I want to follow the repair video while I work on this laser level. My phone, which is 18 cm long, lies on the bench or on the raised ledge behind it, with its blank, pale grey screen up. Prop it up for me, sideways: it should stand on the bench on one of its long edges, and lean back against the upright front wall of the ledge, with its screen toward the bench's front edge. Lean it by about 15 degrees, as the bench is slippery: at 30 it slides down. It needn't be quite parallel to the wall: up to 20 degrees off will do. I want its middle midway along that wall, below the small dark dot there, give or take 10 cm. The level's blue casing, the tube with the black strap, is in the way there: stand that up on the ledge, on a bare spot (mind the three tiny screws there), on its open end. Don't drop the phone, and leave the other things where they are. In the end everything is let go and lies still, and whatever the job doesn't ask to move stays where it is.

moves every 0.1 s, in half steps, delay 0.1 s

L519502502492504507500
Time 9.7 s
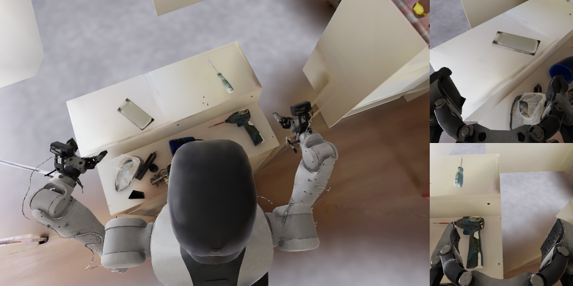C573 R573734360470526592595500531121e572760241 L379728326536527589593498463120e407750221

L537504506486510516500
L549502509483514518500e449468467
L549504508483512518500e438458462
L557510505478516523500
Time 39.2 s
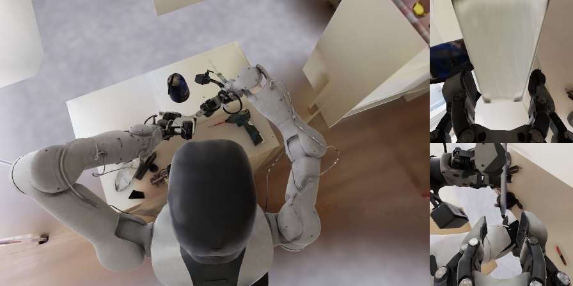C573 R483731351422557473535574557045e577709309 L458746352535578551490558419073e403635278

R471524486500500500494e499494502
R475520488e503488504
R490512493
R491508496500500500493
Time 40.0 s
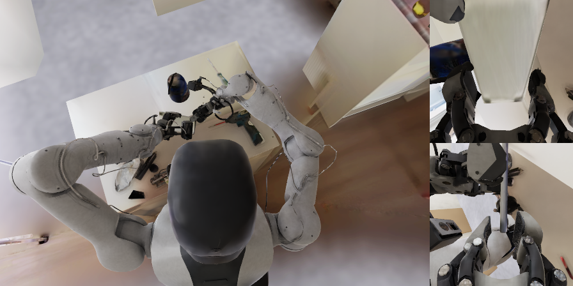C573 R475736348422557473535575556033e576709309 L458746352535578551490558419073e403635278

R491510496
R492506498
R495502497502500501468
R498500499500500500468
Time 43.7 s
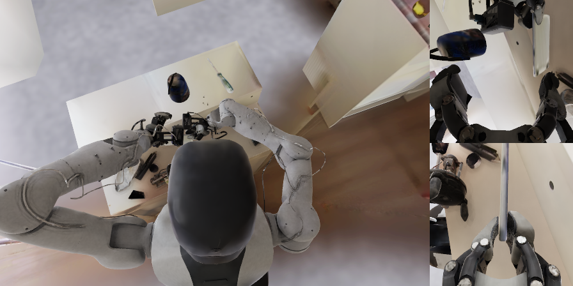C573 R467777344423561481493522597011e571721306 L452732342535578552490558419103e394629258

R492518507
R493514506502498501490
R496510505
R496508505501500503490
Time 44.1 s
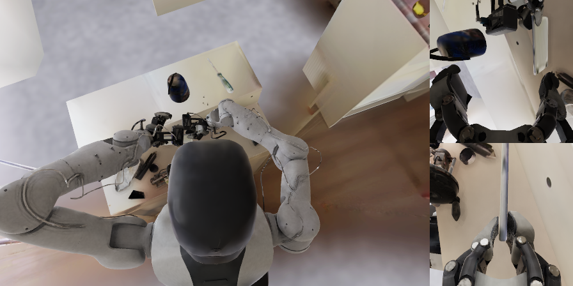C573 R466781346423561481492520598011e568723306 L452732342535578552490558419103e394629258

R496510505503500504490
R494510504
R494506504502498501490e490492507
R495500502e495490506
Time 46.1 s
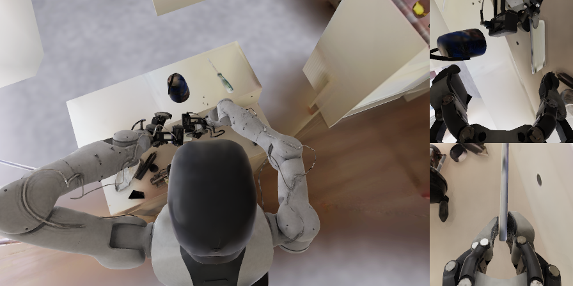C573 R464785349423561482491518598011e563722307 L452732342535578552490558419103e394629258

R500510496e497492505
R500510496e497490505
R502510501
R502510501
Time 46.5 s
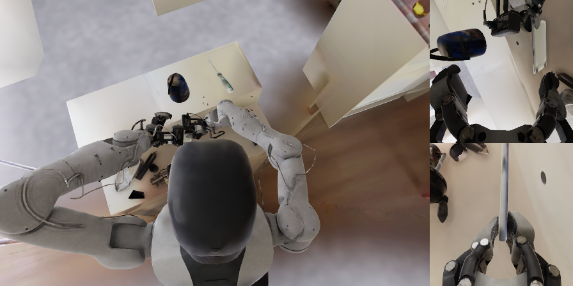C573 R464787348422560482491518598011e563722307 L452732342535578552490558419103e394629258

R500500500
R500500500500500500490
hold
hold
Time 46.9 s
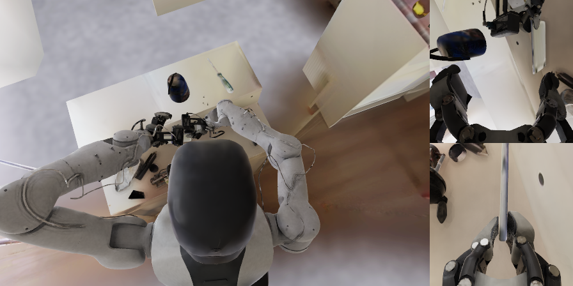C573 R464786349422560482491518598011e563722307 L452732342535578552490558419103e394629258

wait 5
R501500498
R502500496
hold
hold
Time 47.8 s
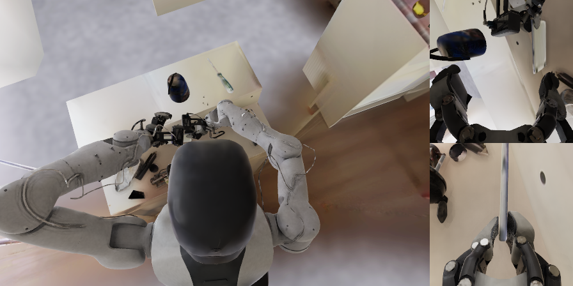C573 R464787348422560482491518598011e563722307 L452732342535578552490558419103e394629258

R501500498500500500514
R501498498500500500507
R501498498500500500512
R501500498500500500507
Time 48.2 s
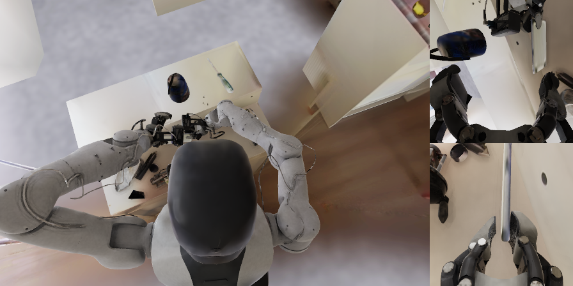C573 R464786348422560482490518598019e563722307 L452732342535578552490558419103e394629258

R501500498500500500514e502486505
R501500498501500498510e504484506
R516492503502500496506
R524480505
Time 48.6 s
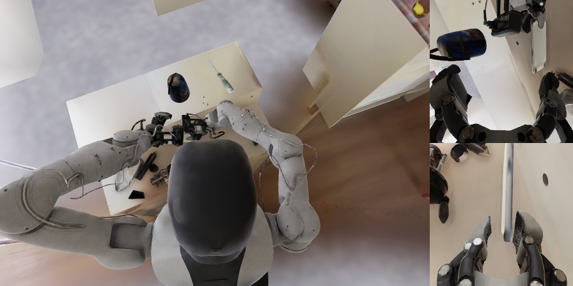C573 R464786347422560482490518598033e565720308 L452732342535578552490558419103e394629258

R538466509
R546458506
R558444498
R564434490
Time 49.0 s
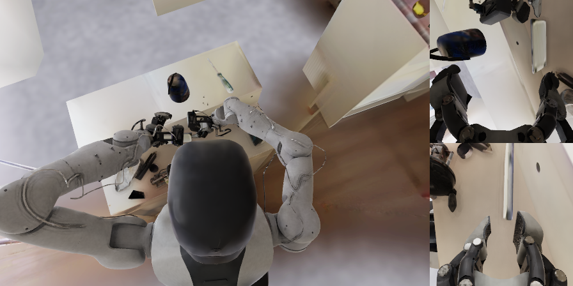C573 R473779348423561482491518598034e572717307 L452732342535578552490558419103e394629258

R538458494
R510486498
R498500495
hold
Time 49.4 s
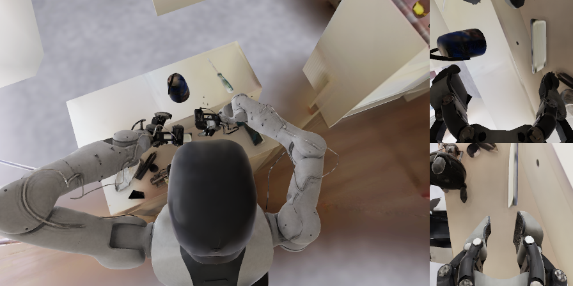C573 R479772348422560482491517598034e581713306 L452732342535578552490558419103e394629258

hold
hold
hold
hold
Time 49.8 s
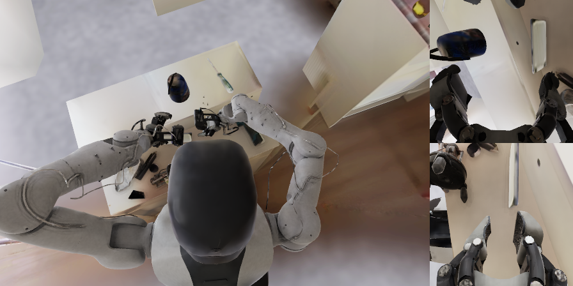C573 R479772347422561482491517598034e581713306 L452732342535578552490558419103e394629258

hold
hold
hold
hold
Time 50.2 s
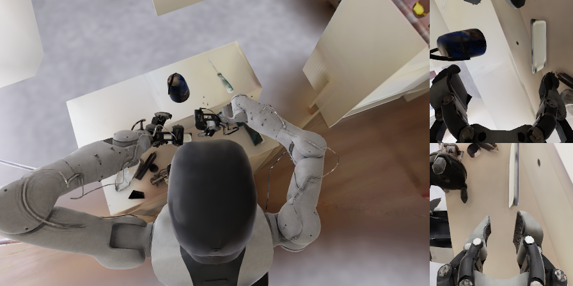C573 R479772347422560482491518598034e581712306 L452732342535578552490558419103e394629258

hold
hold
hold
hold
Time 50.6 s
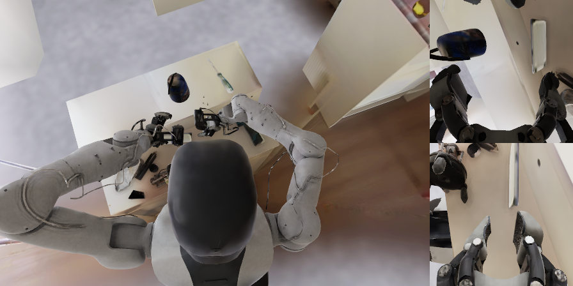C573 R479772347422560482491518598034e581712306 L452732342535578552490558419103e394629258

done
